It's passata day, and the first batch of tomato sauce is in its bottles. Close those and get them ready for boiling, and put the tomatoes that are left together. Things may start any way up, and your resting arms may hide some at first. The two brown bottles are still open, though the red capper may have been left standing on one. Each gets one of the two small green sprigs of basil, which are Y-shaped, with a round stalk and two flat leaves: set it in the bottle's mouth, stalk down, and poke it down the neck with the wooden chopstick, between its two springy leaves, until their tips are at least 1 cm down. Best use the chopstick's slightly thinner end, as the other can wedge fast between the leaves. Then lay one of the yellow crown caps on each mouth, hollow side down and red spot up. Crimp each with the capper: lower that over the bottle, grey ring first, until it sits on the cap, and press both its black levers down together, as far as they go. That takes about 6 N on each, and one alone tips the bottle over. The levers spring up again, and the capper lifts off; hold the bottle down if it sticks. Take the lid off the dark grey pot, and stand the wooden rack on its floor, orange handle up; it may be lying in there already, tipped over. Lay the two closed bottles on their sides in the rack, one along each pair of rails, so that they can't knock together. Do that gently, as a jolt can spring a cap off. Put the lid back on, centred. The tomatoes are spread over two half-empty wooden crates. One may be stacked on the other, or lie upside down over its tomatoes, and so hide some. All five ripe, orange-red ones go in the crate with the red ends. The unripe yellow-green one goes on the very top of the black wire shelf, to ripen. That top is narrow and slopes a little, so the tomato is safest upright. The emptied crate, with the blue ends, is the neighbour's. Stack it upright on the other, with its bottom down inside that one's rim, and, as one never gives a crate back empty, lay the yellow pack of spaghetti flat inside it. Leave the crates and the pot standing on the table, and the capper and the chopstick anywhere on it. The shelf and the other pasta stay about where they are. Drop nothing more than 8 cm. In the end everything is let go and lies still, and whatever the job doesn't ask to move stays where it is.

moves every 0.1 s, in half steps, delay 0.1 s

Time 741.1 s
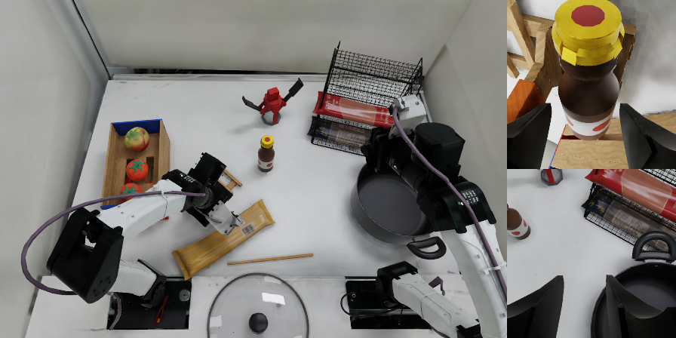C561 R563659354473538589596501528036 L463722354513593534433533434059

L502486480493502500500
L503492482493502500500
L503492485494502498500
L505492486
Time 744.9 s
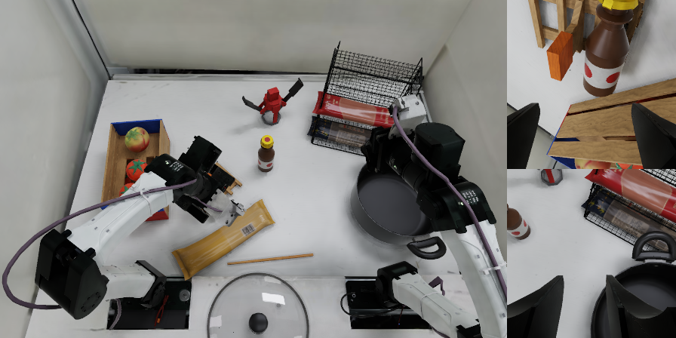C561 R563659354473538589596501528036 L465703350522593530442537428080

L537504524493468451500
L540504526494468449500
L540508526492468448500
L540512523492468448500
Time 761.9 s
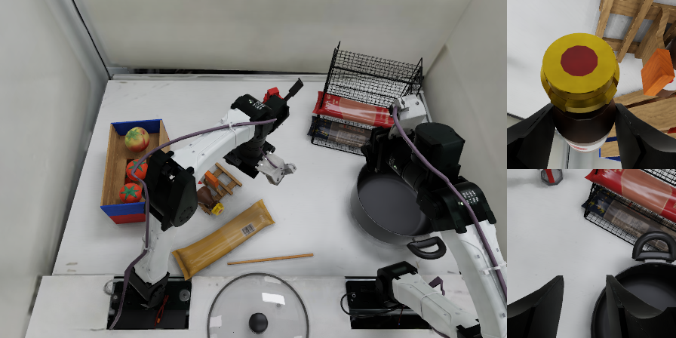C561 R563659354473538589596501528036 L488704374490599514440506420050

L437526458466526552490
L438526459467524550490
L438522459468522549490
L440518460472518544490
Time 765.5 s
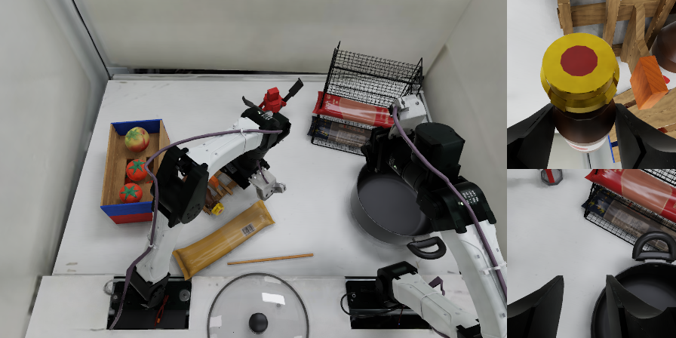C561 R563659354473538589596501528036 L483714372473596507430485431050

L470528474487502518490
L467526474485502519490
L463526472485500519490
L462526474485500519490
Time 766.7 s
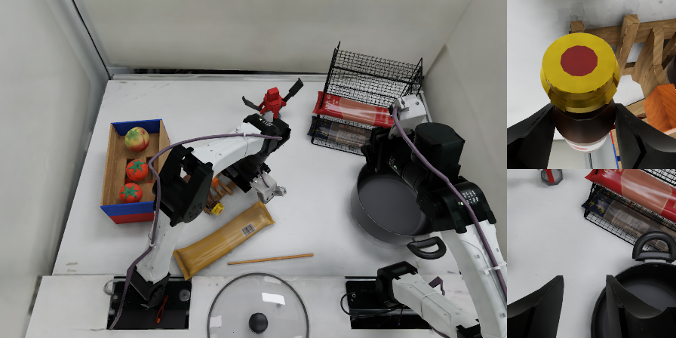C561 R563659354473538589596501528036 L484721373474596508429487431050

L459510469483500520490
L459510469483500520490
L459510469483500520490
L459510469483500520490
L460506470485500519490
L467502474485500514490
L477496481489500512490
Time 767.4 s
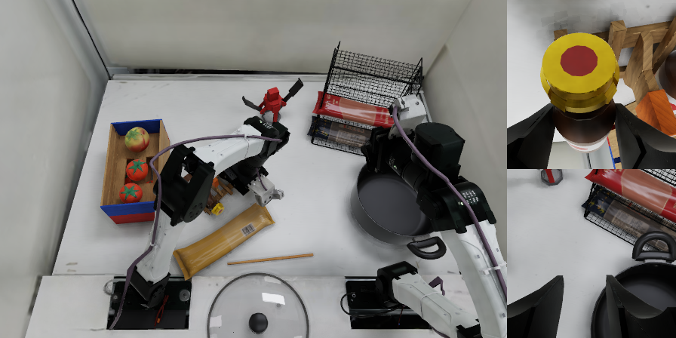C561 R563659354473538589596501528036 L482723371470595505430482431050

L483494486491500509490
L486494485493500507490
L486494488493500507490
L486492488494500505490
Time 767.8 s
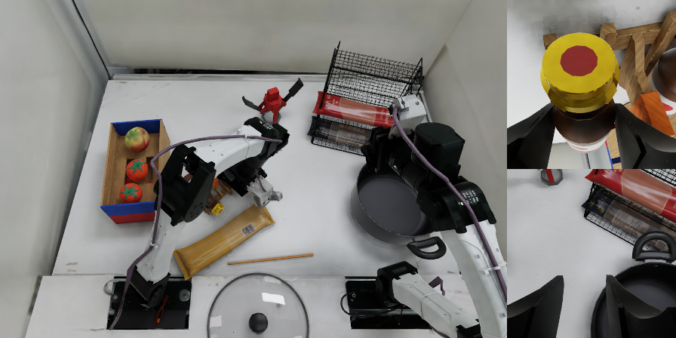C561 R563659354473538589596501528036 L481723370468595504430480432050

L486492488494500505490
L486492488494500505490
L486492488494500505490
L488492486494500505490
L488492489494500505490
L491494491495500504490
L495494494
L495494497
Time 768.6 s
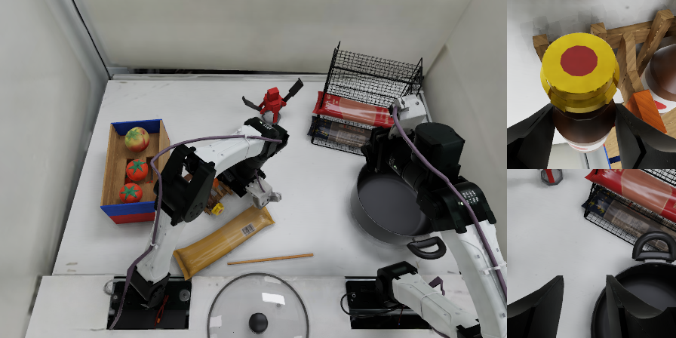C561 R563659354473538589596501528036 L480723369467594502430477432050

L495496497
L497496498
L497496498
L497496498
L497496498
L497498498
L497500498
L498506499
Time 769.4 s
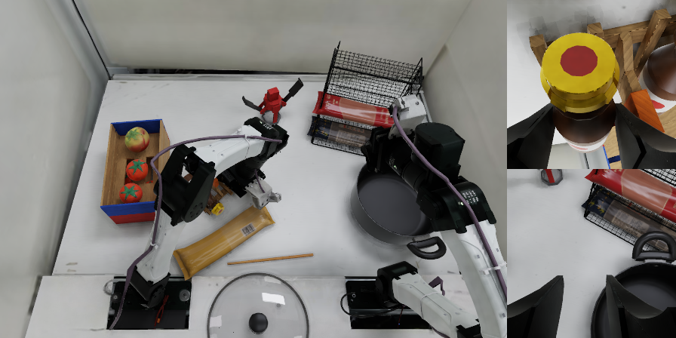C561 R563659354473538589596501528036 L480723369466594502430476432050

L498512499
L498518499
L498524499
L499528502
L502528504
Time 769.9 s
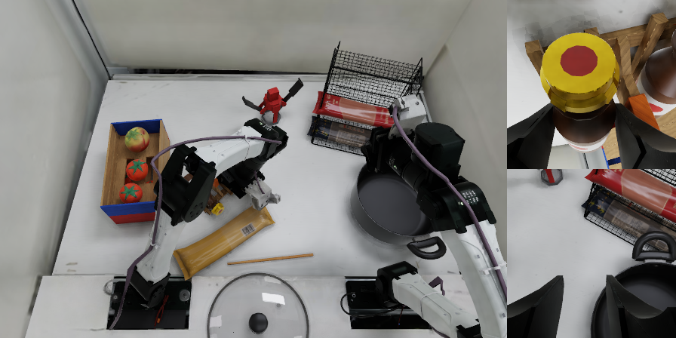C561 R563659354473538589596501528036 L479724369466594501431475432050

L502528504
L501526506
L499524504
L499522504
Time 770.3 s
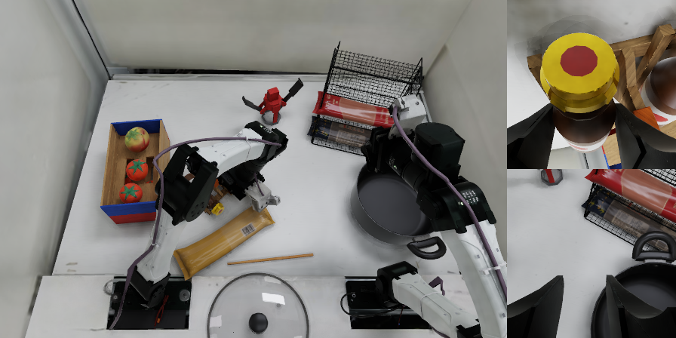C561 R563659354473538589596501528036 L479727369466594501431476432050

L500522503
L500500500500500500490
L500500500
hold
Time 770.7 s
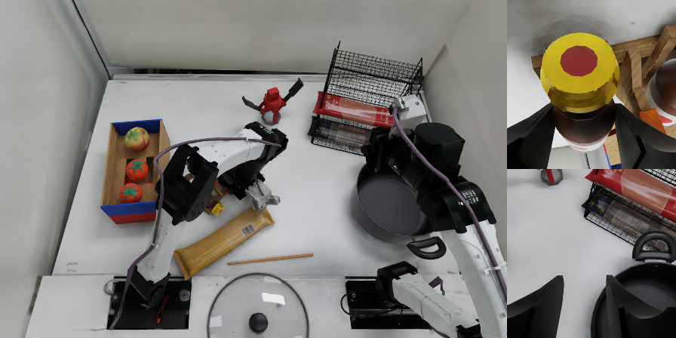C561 R563659354473538589596501528036 L480727369466594503430477432050

hold
L500500500500500500514
L500500500500500500510
L500500500500500500509
hold
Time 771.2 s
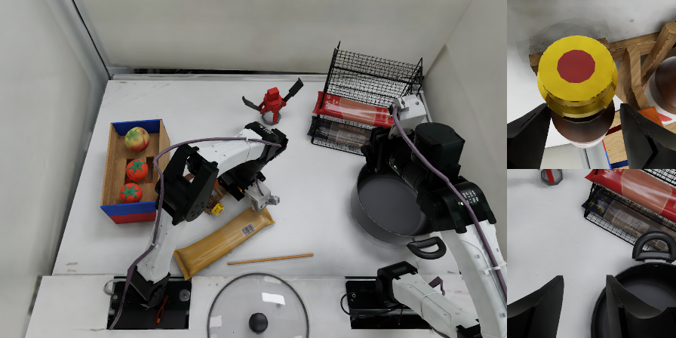C561 R563659354473538589596501528036 L479727370465593503430476432060

L504504498
L504504498
L510496497
L513488495
L518474495
L522462496
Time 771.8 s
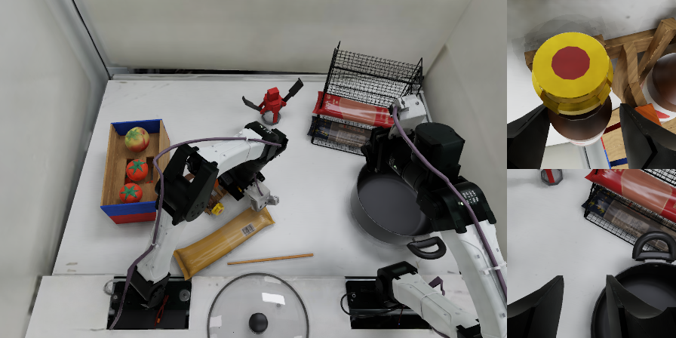C561 R563659354473538589596501528036 L479726370464593503430475433059

L519462497
L519468491
L514482488
L514492488
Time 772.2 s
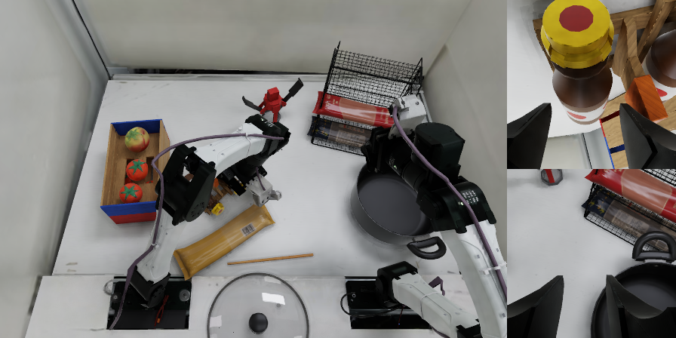C561 R563659354473538589596501528036 L480720371464593504430476432059

L512498489
L513500492
L515502493499498494500
L516502494499498494500
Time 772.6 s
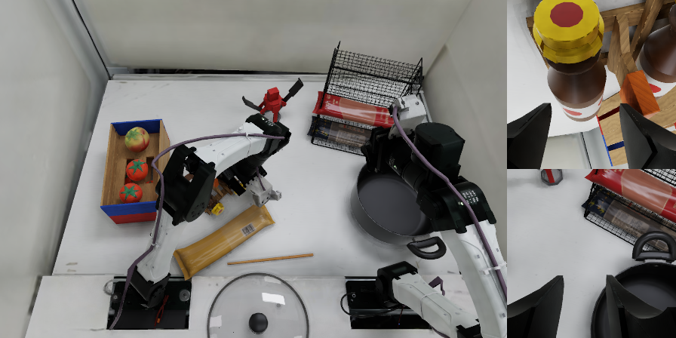C561 R563659354473538589596501528036 L480719370464593503431475433059

L515502496
L512502496
L511504495
L511504495
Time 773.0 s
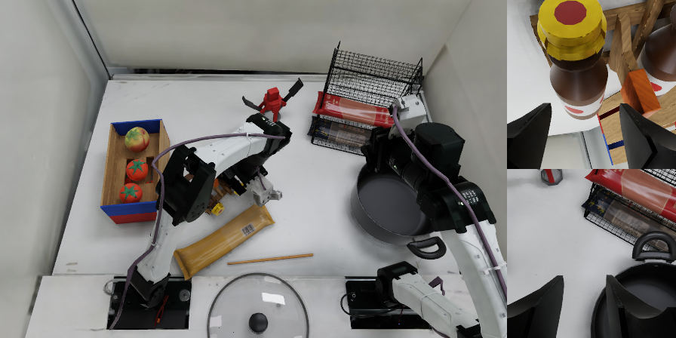C561 R563659354473538589596501528036 L480719370464593504430476432059

L511504495
L511504495
L511504495
L511506495
L511506495
L508506496
L505506496
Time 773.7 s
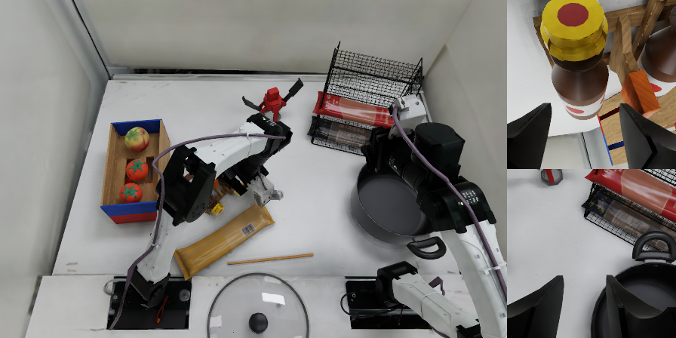C561 R563659354473538589596501528036 L481719370465594503430476432059

L504506498
L504504498
L503504500
L503504500
L503504500
L503504500
L503504500
L503504500
hold
